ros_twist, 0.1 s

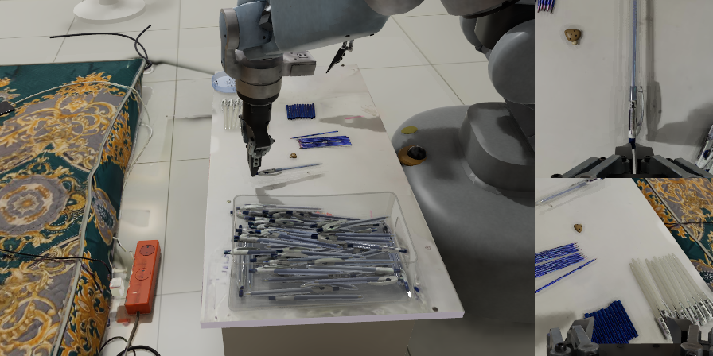R 359 -110 116, 47 45 -76, 87 -37 32, 68. L 469 178 30, 7 -8 -99, -36 93 -10, 4. Camera 384 906 609, 6 -77 -63, -100 -7 -1

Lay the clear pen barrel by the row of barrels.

right_twist: {linear: {x: 0.051, y: 0.138, z: -0.077}, angular: {x: 0.19, y: 0.12, z: -0.10}}
right_gripper: {position: 0.058}
left_twist: {linear: {x: 0.002, y: -0.052, z: -0.002}, angular: {x: -0.11, y: -0.09, z: 0.50}}
left_gripper: {position: 0.000}
